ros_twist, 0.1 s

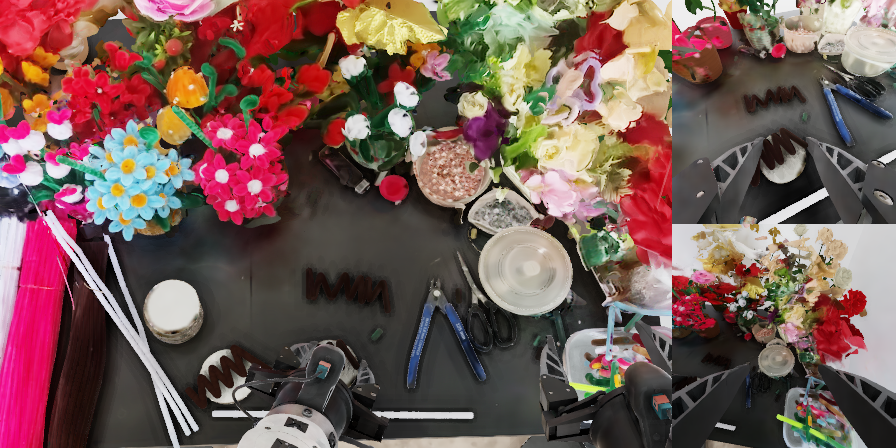R 265 -209 185, 83 9 -55, 13 -99 3, 82. L 285 29 26, 59 -27 -76, -41 -91 0, 52. Camera 100 34 1057, 31 -1 -95, -3 -100 0

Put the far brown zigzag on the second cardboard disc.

right_twist: {linear: {x: 0.000, y: 0.000, z: 0.000}, angular: {x: 0.00, y: 0.00, z: 0.00}}
right_gripper: {position: 0.082}
left_twist: {linear: {x: 0.013, y: 0.003, z: -0.018}, angular: {x: -0.01, y: -0.03, z: 0.01}}
left_gripper: {position: 0.041}
